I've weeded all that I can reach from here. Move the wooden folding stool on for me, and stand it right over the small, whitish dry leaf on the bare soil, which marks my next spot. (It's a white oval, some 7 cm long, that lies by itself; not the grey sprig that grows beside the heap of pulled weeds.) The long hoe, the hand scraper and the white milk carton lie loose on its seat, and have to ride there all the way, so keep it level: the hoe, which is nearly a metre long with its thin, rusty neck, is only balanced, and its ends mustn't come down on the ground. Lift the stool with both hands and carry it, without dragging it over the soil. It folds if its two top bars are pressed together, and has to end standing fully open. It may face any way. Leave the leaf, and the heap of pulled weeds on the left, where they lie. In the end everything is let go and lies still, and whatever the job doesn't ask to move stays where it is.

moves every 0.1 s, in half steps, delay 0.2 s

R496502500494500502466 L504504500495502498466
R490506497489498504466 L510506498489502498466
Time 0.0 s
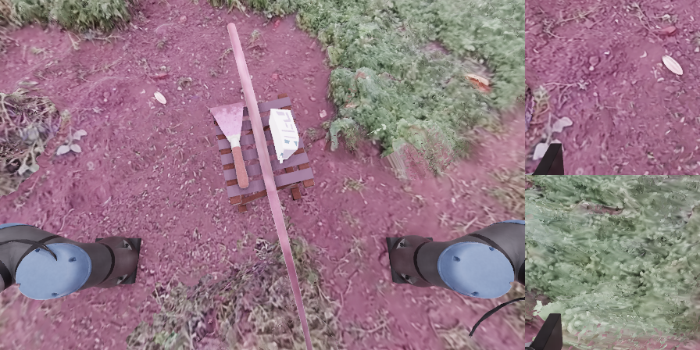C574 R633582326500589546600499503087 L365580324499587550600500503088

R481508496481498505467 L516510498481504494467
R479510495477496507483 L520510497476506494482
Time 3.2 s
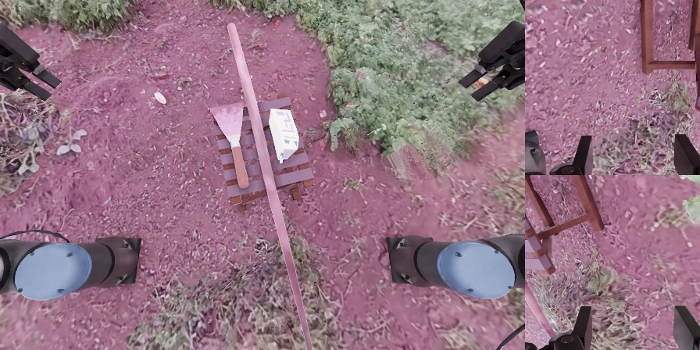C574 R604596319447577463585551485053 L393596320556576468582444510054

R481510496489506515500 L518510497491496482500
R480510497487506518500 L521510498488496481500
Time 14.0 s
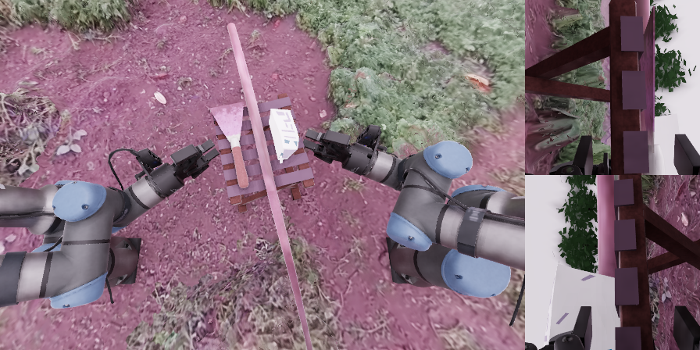C574 R527635313409501541500600500053 L470635307578500562500400500054

R490500502 L514500497500494500500
R491500504 L513498495500494500500
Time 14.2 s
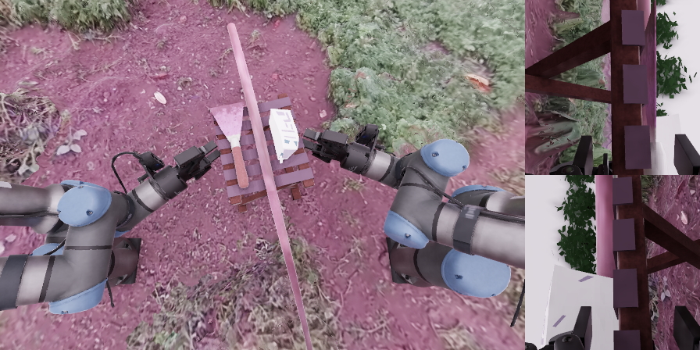C574 R526635314409501541501600500053 L471635307577500564500400500054

R490498502 L512498498
R491498504 L509498496500496500500
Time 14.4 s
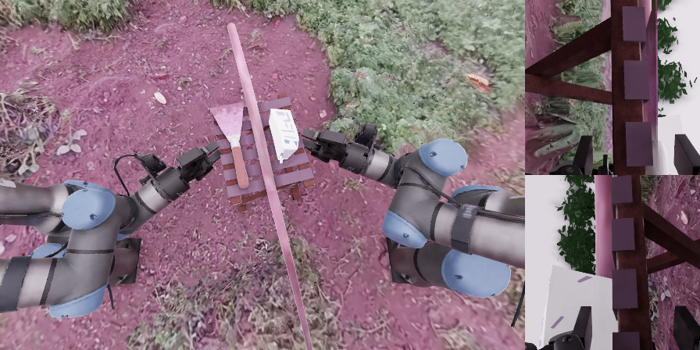C574 R525635314409501541501600500053 L472635306575500566500400500054

R492498501 L509498496500496500500
R493498503 L509500496500494500500
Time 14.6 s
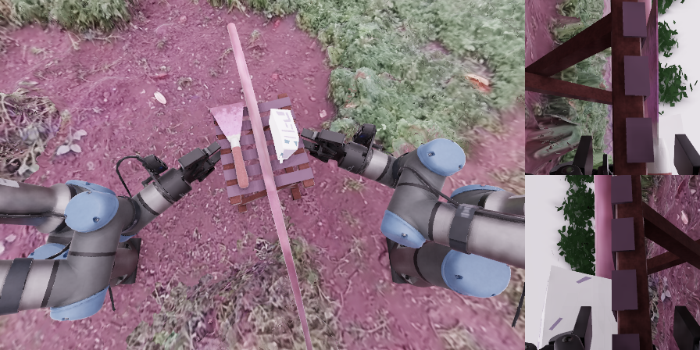C574 R524635314409501541500600500053 L473635306575500566500400500054

R492498501 L508500499
R494498502 L506500500
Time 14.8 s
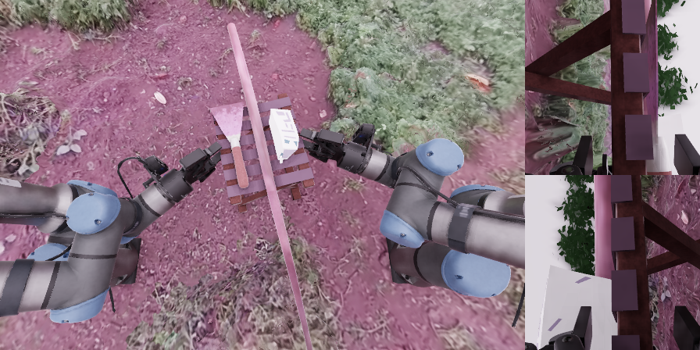C574 R524635314409501541500600500053 L473635306574500568500400500054

R494500500 L506498498
R494498502 L507498497
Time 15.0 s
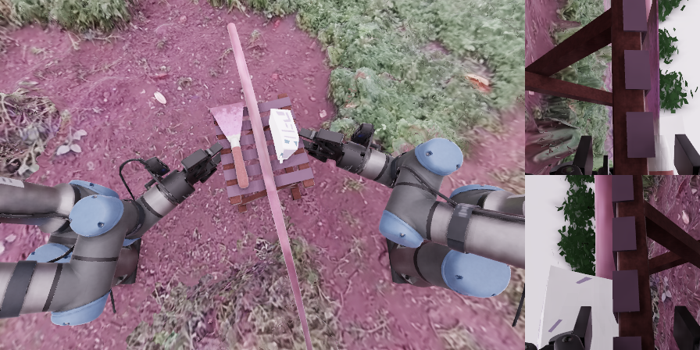C574 R523635314409501541501600500053 L474635306573500568500400500054

R494498502 L507498497
R494498502500498500500 L508500499
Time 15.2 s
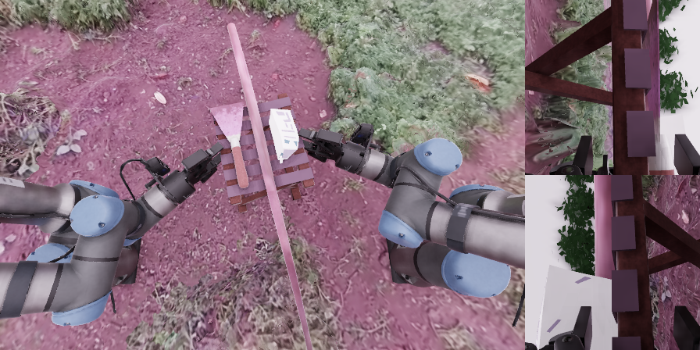C574 R523635314409501541501600500053 L474635305573500568500400500054

R494498502 L506500498
R494498502 L506498498
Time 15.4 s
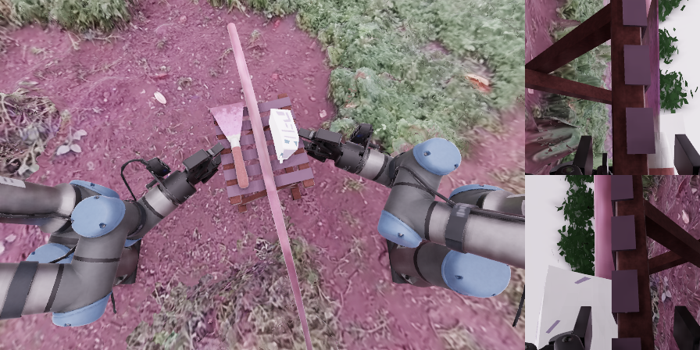C574 R522635314409501540500600500053 L475635305573500568500400500054

R496498501 L506498498
R496500501 L506498500
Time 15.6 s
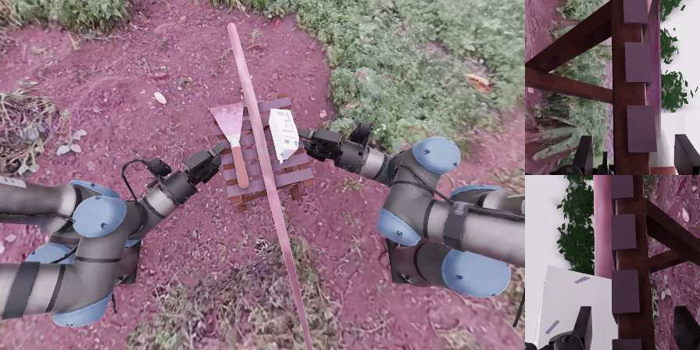C574 R522635314408501540501600500053 L475635305573500568500400500054

R494500502 L507500497
R494498502 L507498497
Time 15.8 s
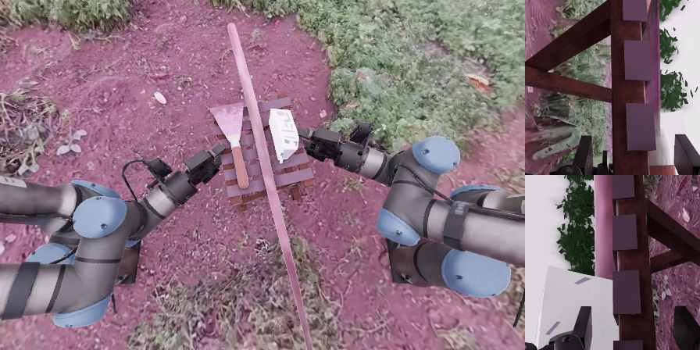C574 R522635314408501540501600499053 L476635305573500568500400500054

R494498502 L506498498
hold
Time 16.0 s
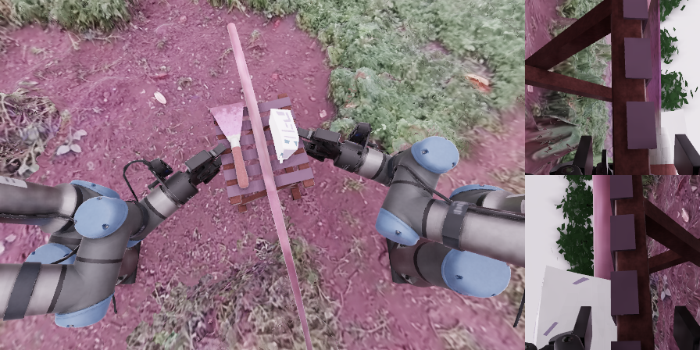C574 R521635315408501540501600499053 L476635304573500568500400500054

hold
hold
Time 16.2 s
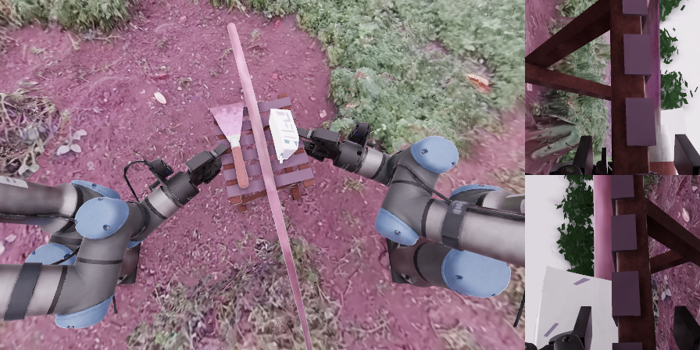C574 R521635315408501540501600499053 L477635304573500568500400500054

hold
R499498498501500502460 L500500500500498500460
R500498500501500502460 L500500500500498500460
